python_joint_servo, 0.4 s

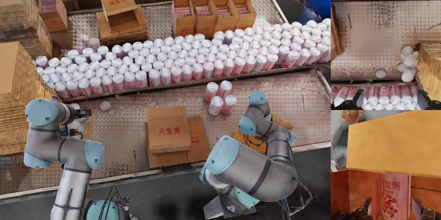R joints 48 -100 139 -129 -122 5, 240 -533 116, -36 -39 -85, 63 57 -53, 68. L joints 72 -125 113 -102 -82 -15, 372 360 404, 43 0 -90, 2 100 1, 87. Camera -116 70 1254, 47 -8 -88, -16 -99 0
right.servo_j([0.835, -1.738, 2.425, -2.248, -2.132, 0.090])
right.gripper.move(0.068)
left.servo_j([1.251, -2.190, 1.971, -1.779, -1.439, -0.264])
left.gripper.move(0.087)

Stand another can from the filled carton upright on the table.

right.servo_j([0.790, -1.621, 2.524, -2.490, -2.137, 0.036])
